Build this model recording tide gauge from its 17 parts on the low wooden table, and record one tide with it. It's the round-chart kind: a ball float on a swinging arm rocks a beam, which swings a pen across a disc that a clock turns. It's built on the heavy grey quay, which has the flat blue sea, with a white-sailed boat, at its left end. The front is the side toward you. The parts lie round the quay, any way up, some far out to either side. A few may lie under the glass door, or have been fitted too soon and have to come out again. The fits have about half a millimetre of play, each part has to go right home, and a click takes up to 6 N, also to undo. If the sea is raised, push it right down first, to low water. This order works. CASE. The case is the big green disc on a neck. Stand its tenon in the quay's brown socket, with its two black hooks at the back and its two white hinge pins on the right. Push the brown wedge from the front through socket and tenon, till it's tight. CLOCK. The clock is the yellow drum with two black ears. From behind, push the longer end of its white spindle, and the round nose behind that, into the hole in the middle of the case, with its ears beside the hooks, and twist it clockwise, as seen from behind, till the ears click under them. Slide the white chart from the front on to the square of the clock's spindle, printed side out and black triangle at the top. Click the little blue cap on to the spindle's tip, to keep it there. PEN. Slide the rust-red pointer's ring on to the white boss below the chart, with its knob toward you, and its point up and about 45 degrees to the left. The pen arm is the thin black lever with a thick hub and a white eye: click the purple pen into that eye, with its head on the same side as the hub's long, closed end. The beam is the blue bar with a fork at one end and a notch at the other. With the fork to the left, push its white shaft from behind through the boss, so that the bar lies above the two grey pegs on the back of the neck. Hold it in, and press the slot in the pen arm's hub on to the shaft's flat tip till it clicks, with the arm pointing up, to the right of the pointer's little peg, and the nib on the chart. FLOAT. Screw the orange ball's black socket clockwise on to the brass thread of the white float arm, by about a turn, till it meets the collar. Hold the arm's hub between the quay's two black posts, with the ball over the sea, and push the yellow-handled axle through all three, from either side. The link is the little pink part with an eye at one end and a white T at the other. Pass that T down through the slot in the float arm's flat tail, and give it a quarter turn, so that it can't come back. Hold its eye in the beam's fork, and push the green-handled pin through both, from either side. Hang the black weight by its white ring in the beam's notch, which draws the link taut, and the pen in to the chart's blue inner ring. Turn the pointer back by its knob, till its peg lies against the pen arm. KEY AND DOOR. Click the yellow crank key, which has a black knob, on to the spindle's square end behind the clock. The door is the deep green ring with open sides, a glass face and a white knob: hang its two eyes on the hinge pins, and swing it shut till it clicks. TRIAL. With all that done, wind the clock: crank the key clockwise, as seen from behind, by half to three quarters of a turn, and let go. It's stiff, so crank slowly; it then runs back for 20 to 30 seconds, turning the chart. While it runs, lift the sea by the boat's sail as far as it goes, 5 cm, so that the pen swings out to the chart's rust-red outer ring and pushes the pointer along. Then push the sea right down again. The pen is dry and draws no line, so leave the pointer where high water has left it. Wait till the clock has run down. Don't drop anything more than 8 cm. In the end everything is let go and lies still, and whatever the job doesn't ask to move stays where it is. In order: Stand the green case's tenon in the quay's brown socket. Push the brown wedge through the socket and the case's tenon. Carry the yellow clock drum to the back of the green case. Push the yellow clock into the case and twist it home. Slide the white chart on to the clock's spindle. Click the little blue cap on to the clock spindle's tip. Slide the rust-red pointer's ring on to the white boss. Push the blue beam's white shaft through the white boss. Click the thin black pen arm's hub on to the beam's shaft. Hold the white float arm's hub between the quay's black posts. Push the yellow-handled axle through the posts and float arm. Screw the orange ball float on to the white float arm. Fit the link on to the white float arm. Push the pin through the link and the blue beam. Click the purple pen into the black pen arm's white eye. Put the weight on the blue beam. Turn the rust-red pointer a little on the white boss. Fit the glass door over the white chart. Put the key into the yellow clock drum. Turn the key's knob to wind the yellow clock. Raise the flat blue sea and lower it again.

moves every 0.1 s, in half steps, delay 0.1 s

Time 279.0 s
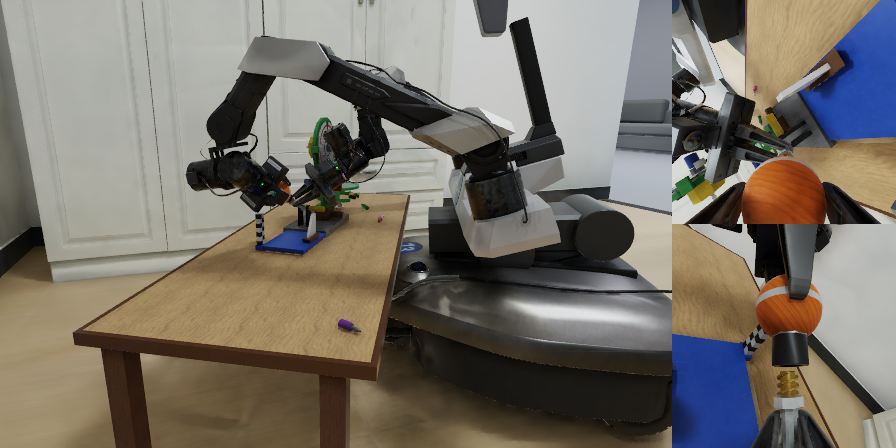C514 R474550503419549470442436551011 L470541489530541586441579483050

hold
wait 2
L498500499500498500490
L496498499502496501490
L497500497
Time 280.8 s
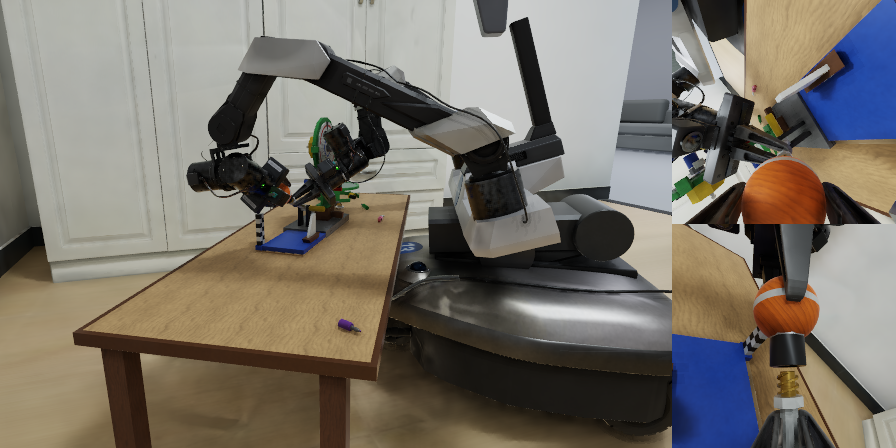C514 R474550503419549470442436551011 L470542489529540587441579483050

L507504509
L506502511
L506502513
L505502509500502500506
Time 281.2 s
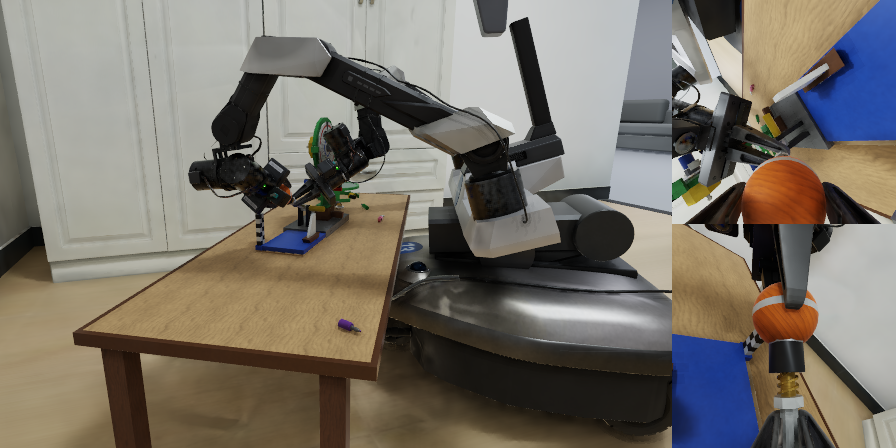C514 R474550503419549470442436551011 L470543490528541587441579482050

L505502509
L505502509
L507502509
L507504509
L505502509
L505502509
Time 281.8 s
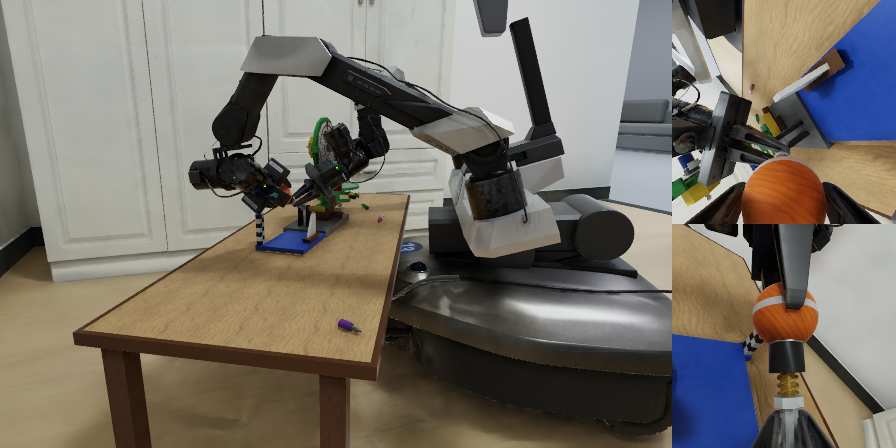C514 R474550503419549470442436551011 L470542490528542587441579481050

L506500507
L506500507
L504500506
L504500506
L504500506
L504500506
L504500506
L506500507
L506500507
L504500506
L504500506
L502498501
L500498494
L500498494
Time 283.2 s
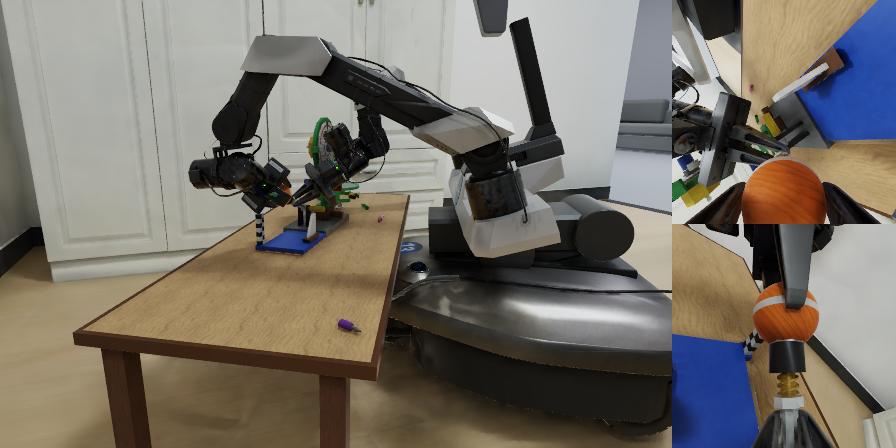C514 R474550503419549470442436551011 L470542490528542586440578482050

L500500496
L497502497
L497502497
L497502497
hold
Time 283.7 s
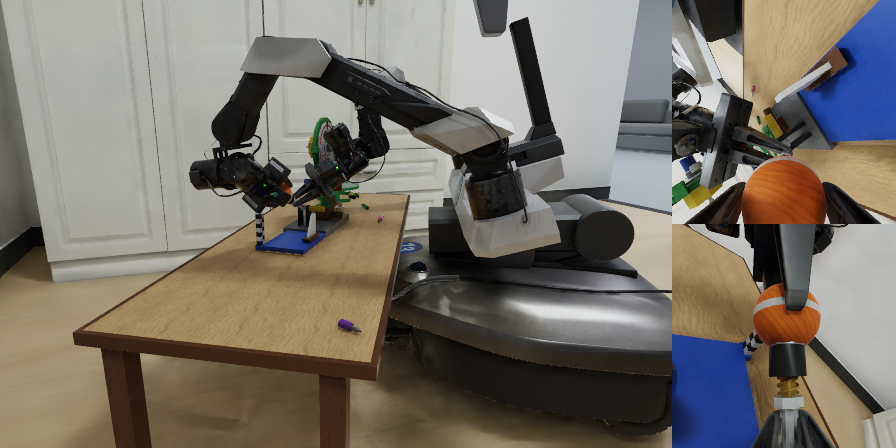C514 R474550503419549470442436551011 L471542491530541586440578483050

L497500497
L497500497
L498500495
L500498496
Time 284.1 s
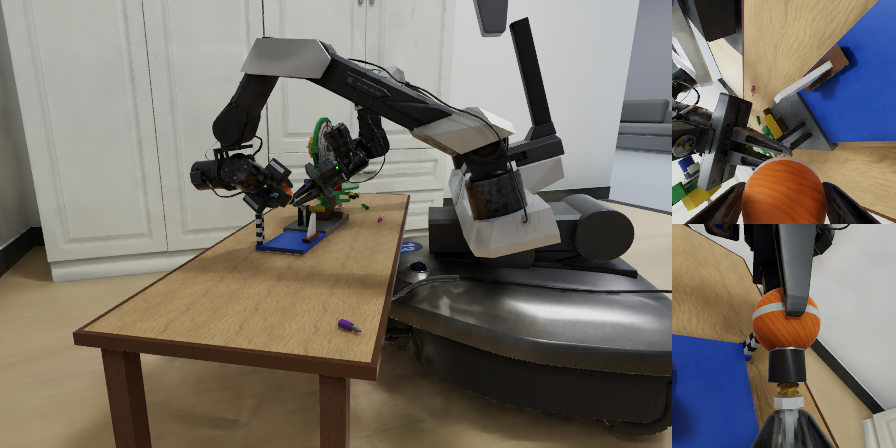C514 R474550503419549470442436551011 L471543491530541586441579483050

L500498496
L500500496
L500500496
L500502496
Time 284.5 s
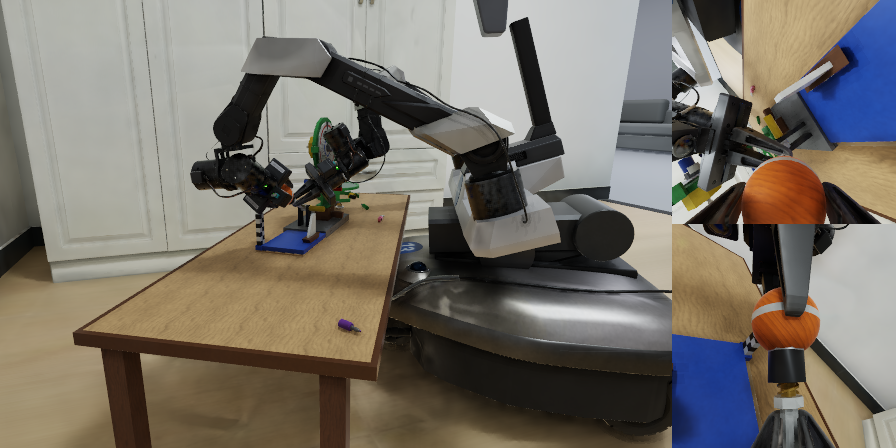C514 R474550503419549470442436551011 L471543491529541586440578483050

L499502497
L499502497
hold
hold
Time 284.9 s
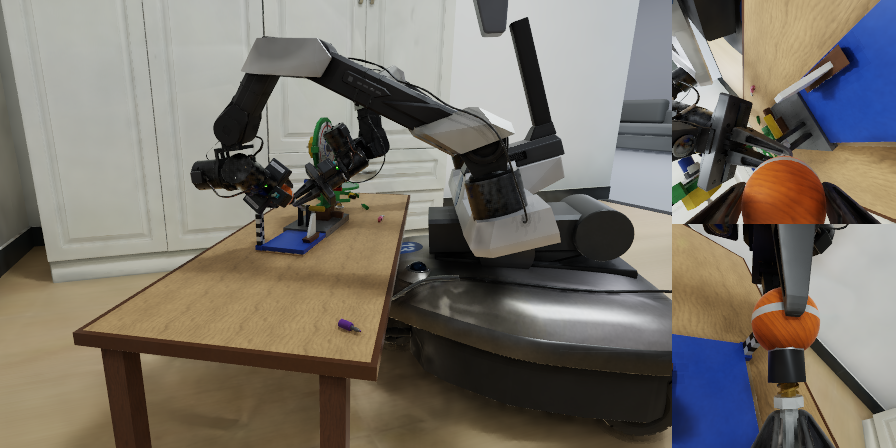C514 R474550503419549470442436551011 L471543491529541586441579483050

L499502497
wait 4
L499500497506506513500
L497500497510514528500
L496500499513516533500
L496500499513516533500
L498500499512516535500
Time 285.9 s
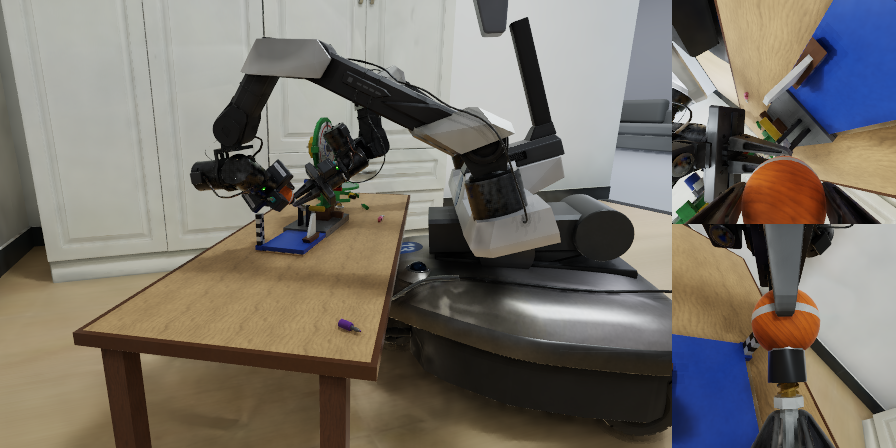C514 R474550503419549470442436551011 L471543491530541586426567494050

L498500499513514533500
L498498499513516533500
L498500499512516535500
L498498499511516532500
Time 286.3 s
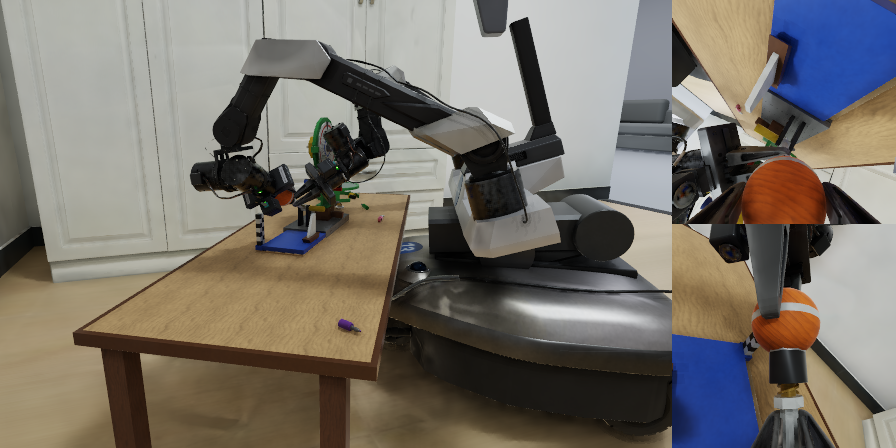C514 R474550503419549470442436551011 L471543491530540587412546509050

L498498499512516535500
L498498499513516533500
L498498499513516533500
L499498502513516533500
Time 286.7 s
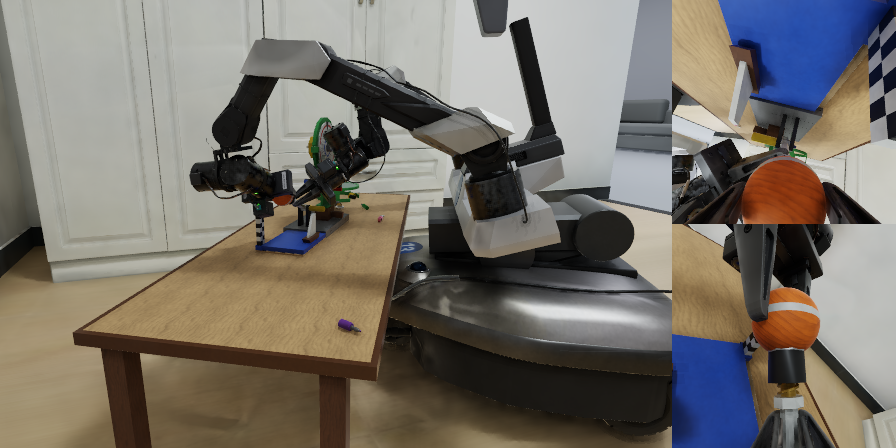C514 R474550503419549470442436551011 L471543491530541586405521523050

L499498502513516533500
L499498502513516533500
L500498500513516533500
L500498500513516533500
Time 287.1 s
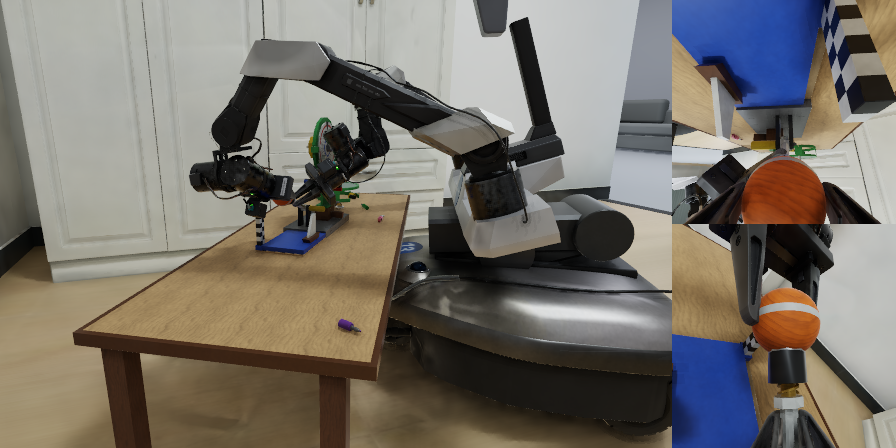C514 R474550503419549470442436551011 L470543491530540586406495535050

L499498502513516533500
L499498502513516533500
L500498500511516532500
L500496500511516532500
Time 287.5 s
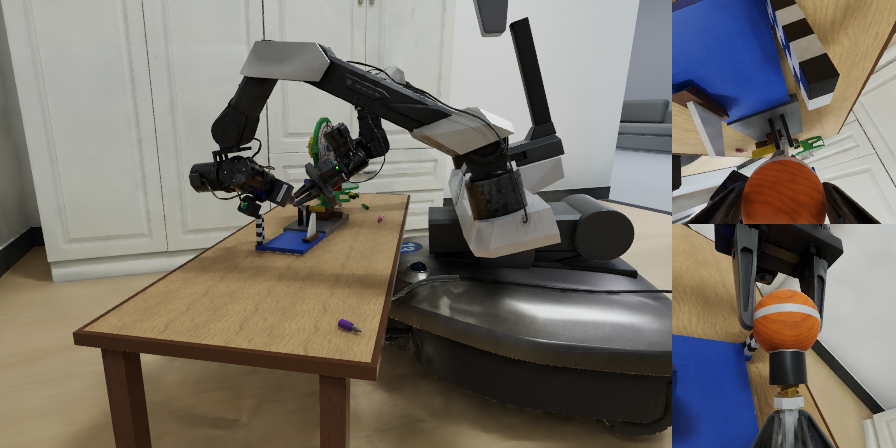C514 R474550503419549470442436551011 L470543491530540587416469544050

L500498500511516532500
L500498500513516533500
L500498500513516533500
L500498500511516532500
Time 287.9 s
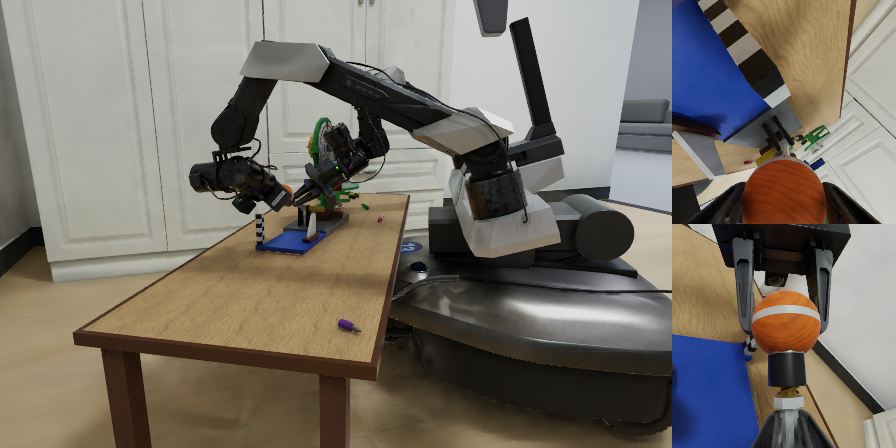C514 R474550503419549470442436551011 L470543492530540587432445549050

L502498501511516532500
L502498501511516532500
L500498500511516532500
L500498500512516535500
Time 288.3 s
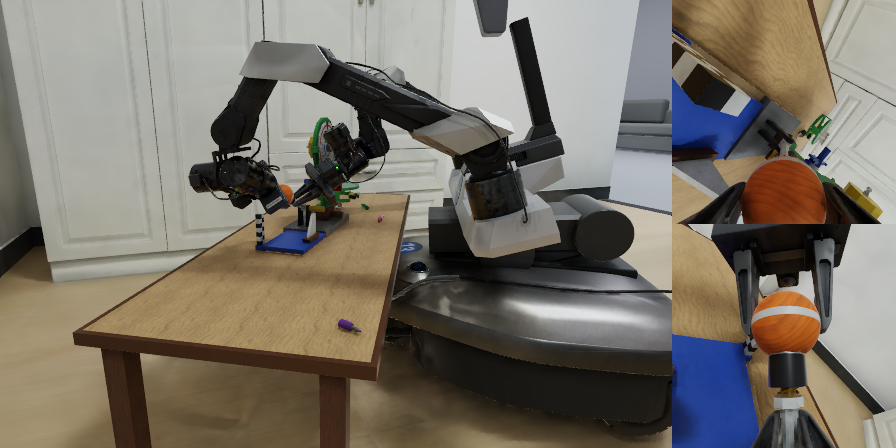C514 R474550503419549469442436551011 L470543492530540586454427550050

L503498499513516533500
L500498500510516534500
L500498500511516532500
L500496500510516534500
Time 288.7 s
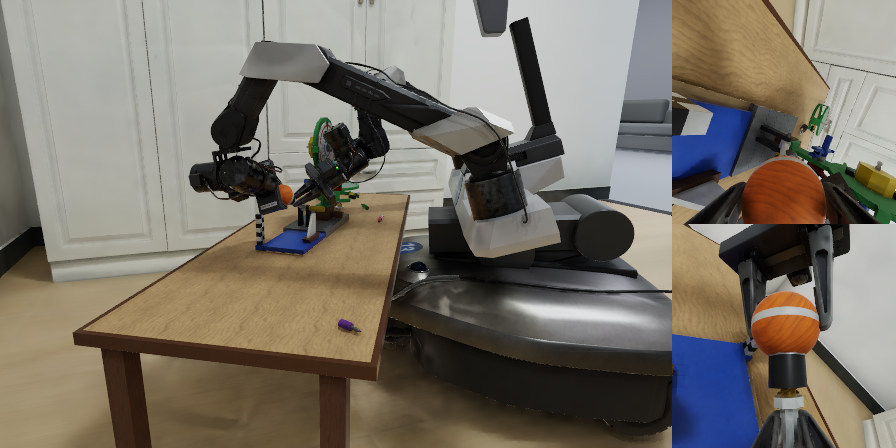C514 R474550503419549469442436551011 L470543492530540586480414547050

L503498499511516532500
L501498498512516535500
L501498498511516532500
L501498498505510519500
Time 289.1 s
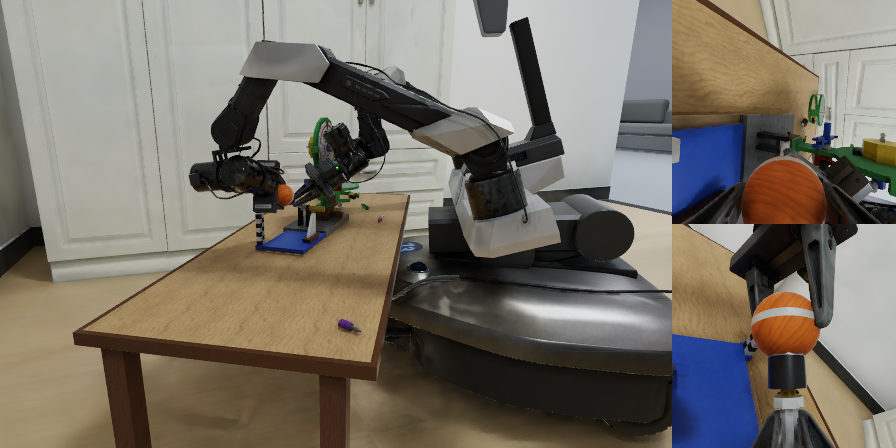C514 R474550503419549469442436551011 L470543492530540586508409540050

hold
hold
hold
hold
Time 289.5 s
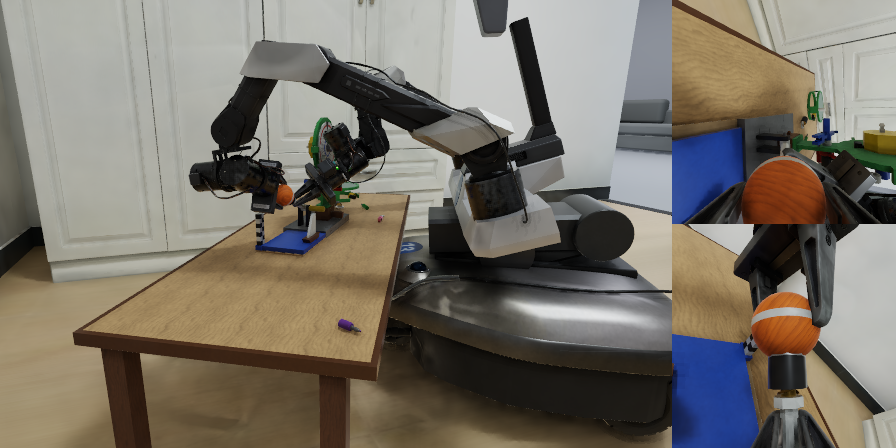C514 R474550503419549469442436551011 L470543492531540586514409538050

hold
hold
hold
L502498501506506513500
L502498501510514528500
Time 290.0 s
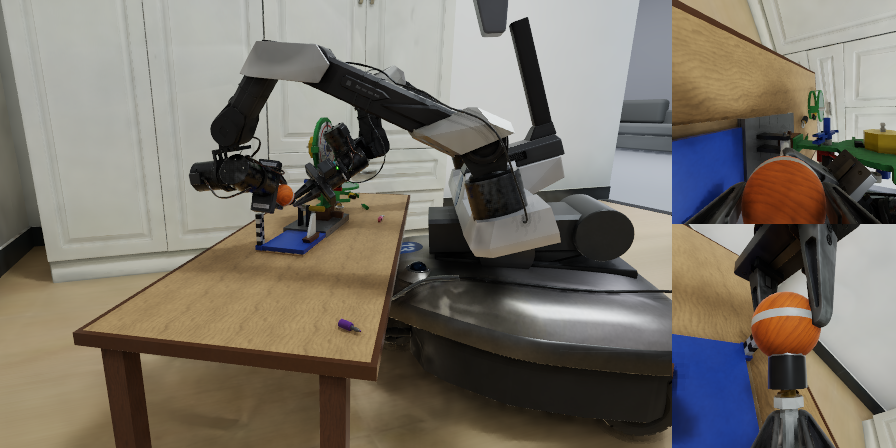C514 R474550503419549469442436550011 L470543492531541586516409538050

L502498501513516533500
L500498500511516532500
L500498500511516532500
L500498500513516533500
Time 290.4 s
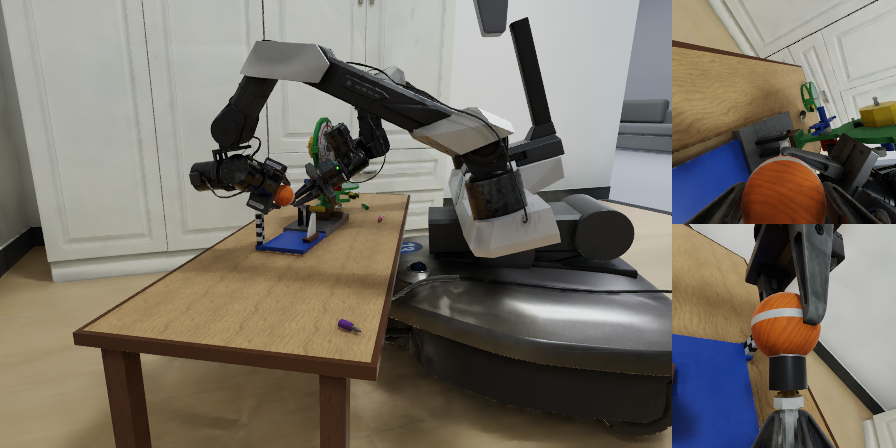C514 R474550503419549469442436550011 L471543492531541586541413527050

L500498500513516533500
L500498500513514533500
L500498500513514533500
L500496500512516535500
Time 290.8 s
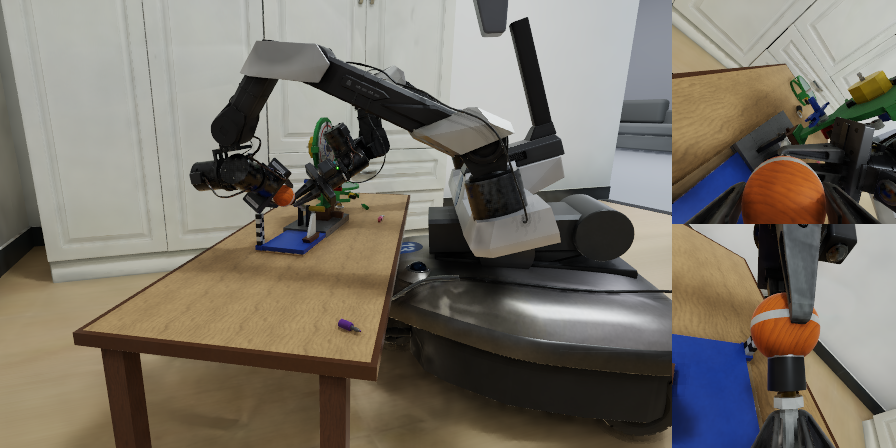C514 R474550503419549469442436550011 L471543492531541586564424513050

L500496500513516533500
L500496500511516532500
L500498500511516532500
L500498500513516533500
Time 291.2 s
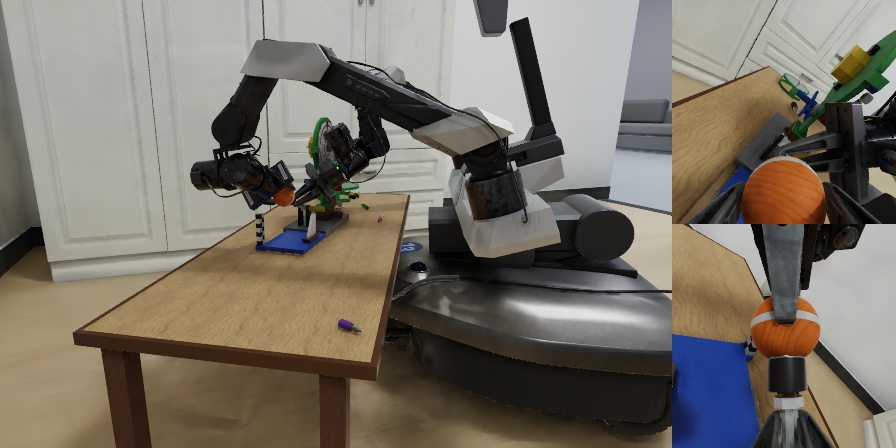C514 R474550503419549469442436550011 L471543492531541586582442498050

L500498500513514533500
L500498500513514533500
L500498500512516535500
L498498499512516535500
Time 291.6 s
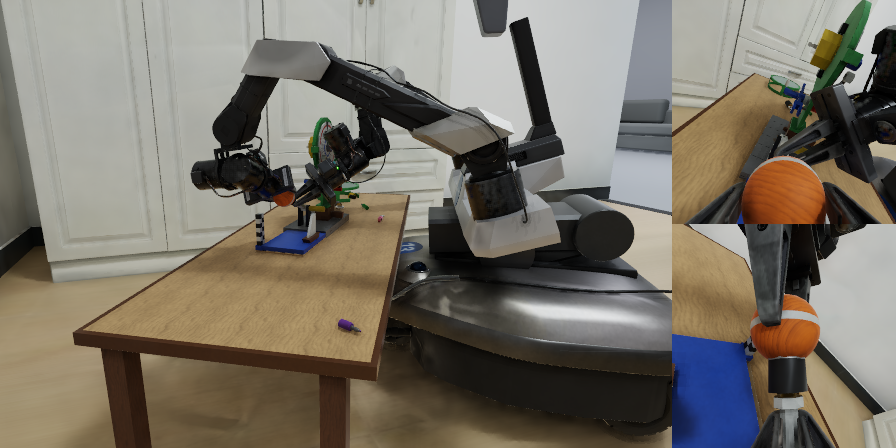C514 R474550503419549469442436550011 L471543493531541586592465484050

L498498499512516535500
L498498499513516533500
L499498497511516532500
L501498498511514532500
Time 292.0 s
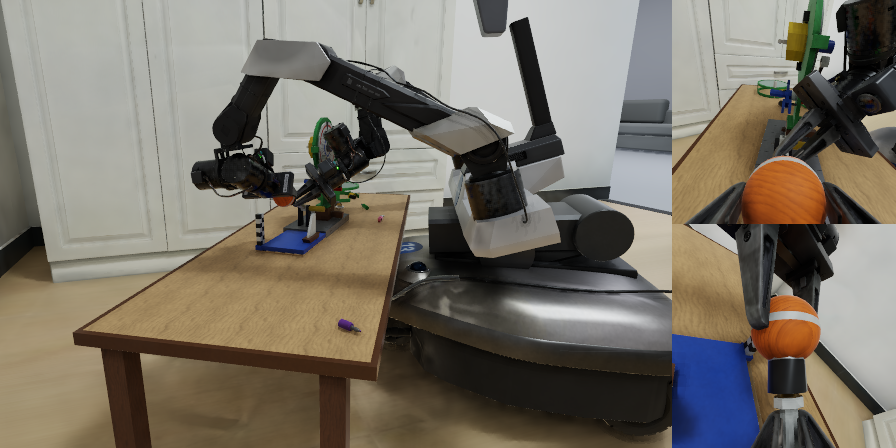C514 R474550503419549469442436550011 L471543493531541586595491470050

L501498498511514532500
L499498497512516535500
L499500497512516535500
L499500497511514532500
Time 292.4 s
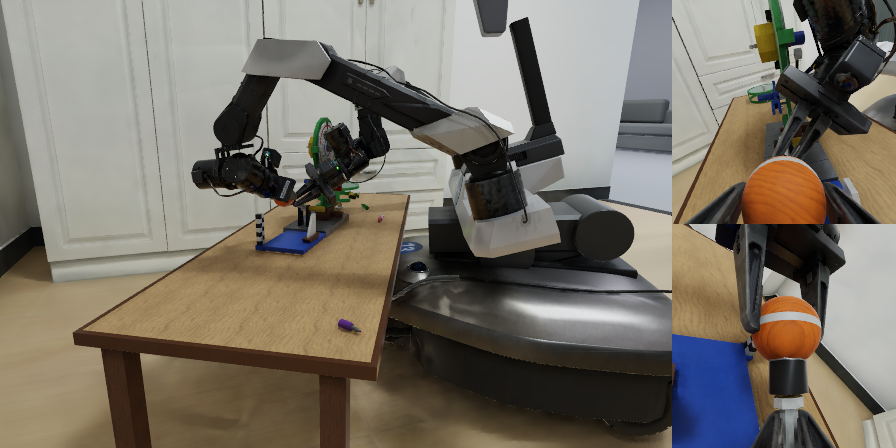C514 R474550503419549469442436550011 L471543493531542586590518459050

L499500497511514532500
L499498497512516535500
L499498497512516535500
L499500497511514532500
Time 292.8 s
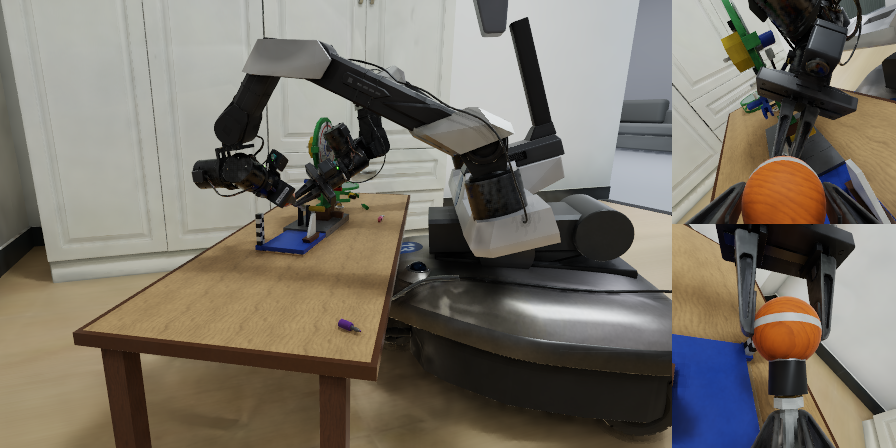C514 R474550503419549469442436550011 L472543493531542586577543452050

L499500497511514532500
L497500497512516535500
L497500497512516535500
L497500497511514532500
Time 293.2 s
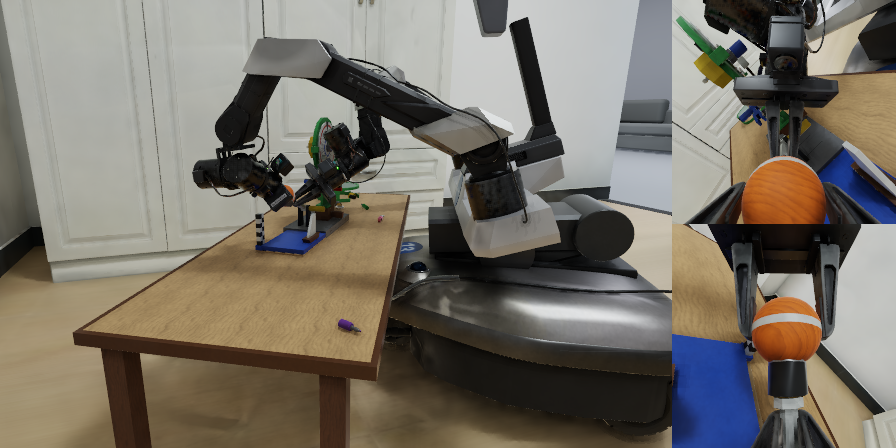C514 R474550503419549469442436550011 L472543493530542586557564449050

L497500497511514532500
L497500497512514535500
L497500497507508520500
L495500496501502507500
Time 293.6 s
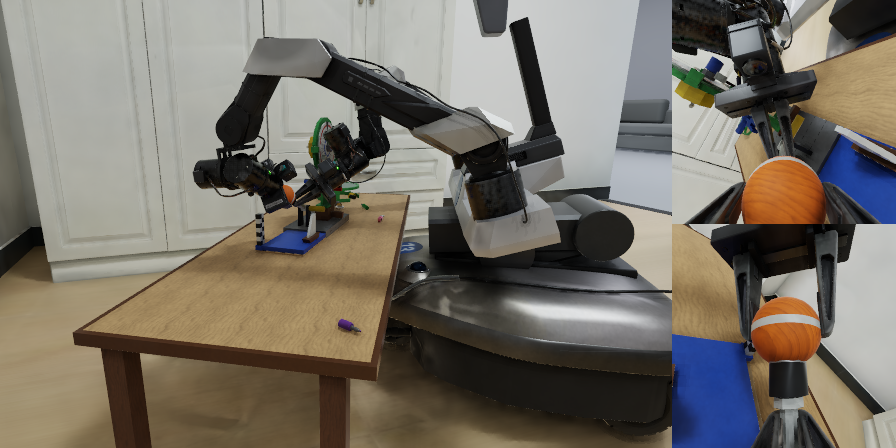C514 R474550503419549469442436550011 L472543493530542586536578449050

L495500496
L497500497
L497500497
L495500496
L495500496
L497500497
L497500497
L496500499
L496500499
L496500499
L496500499
L498498499
L502500501502500501500
L502498501502502501518
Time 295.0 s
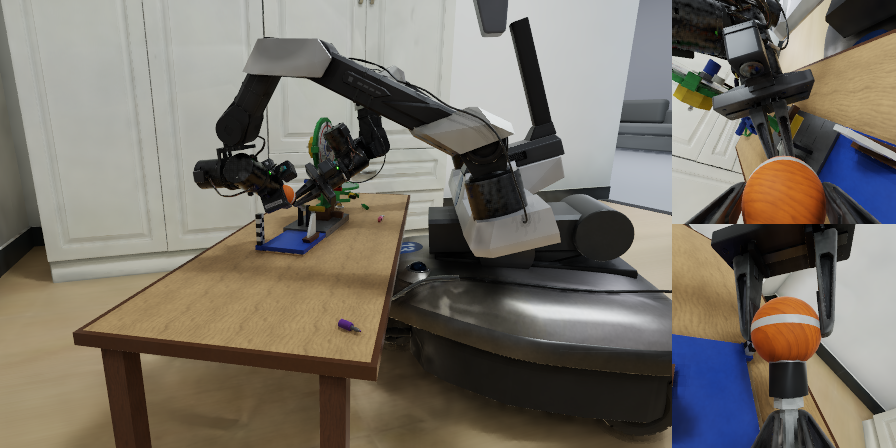C514 R474550503419549469442436550011 L472543493530541586534579450050

L502500501500500500518
L502500505500502500512
L508500512
L510502513
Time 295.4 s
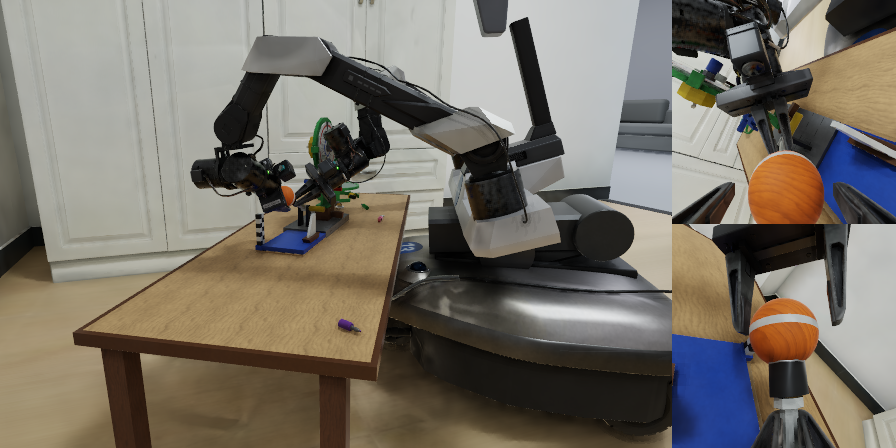C514 R474550503419549469442436550011 L471542491529542586535579450067

L510504513
L509502510
L508502507
L505502504
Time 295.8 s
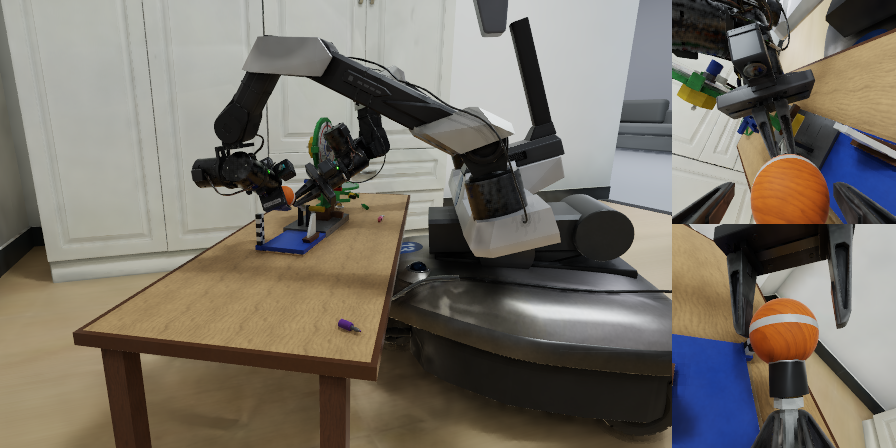C514 R474550503419549469442436550011 L471542492530542586534579450067

hold
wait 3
L498504499
L495508496
L495508496
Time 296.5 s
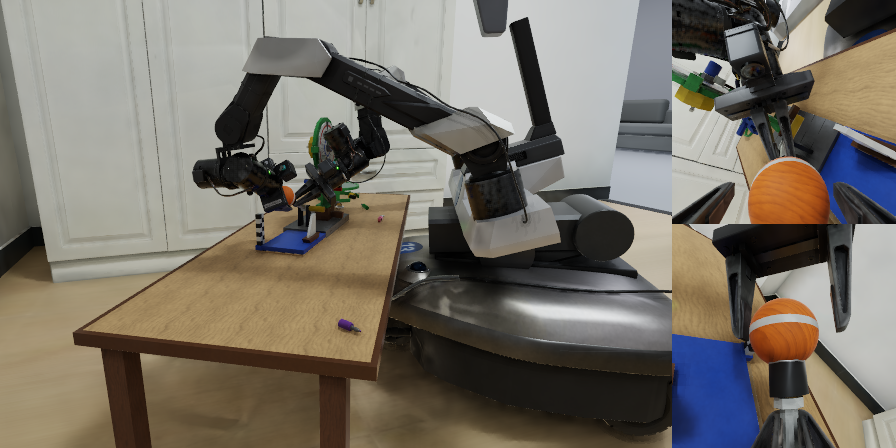C514 R474550503419549470442436550011 L472543492530541586534580450067

L497504497
hold
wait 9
L500500500487480462500
L500500500474462425500
